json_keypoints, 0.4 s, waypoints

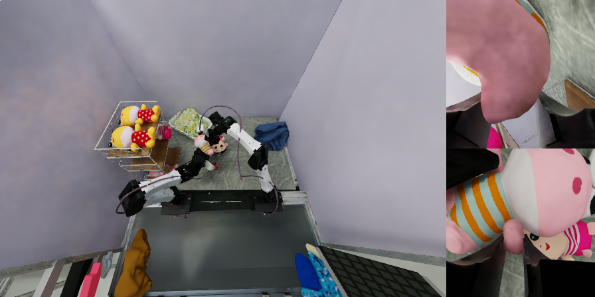R 329 76 214, -2 62 -78, 100 9 4, 20. L 278 159 177, 87 -18 -46, -40 29 -87, 46. Camera -174 10 971, 52 -2 -86, -2 -100 1
{"right": {"points": [331.6, 1.4, 307.7, 309.1, 74.3, 213.0, 348.5, 77.9, 214.6]}, "left": {"points": [173.5, 181.2, 231.9, 264.7, 168.9, 148.0, 290.9, 149.5, 205.3]}}

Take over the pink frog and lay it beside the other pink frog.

{"right": {"points": [331.9, 1.8, 309.2, 319.7, 76.1, 215.2, 339.6, 77.9, 216.1]}, "left": {"points": [176.0, 182.4, 229.0, 266.9, 167.6, 145.0, 293.1, 148.0, 203.7]}}
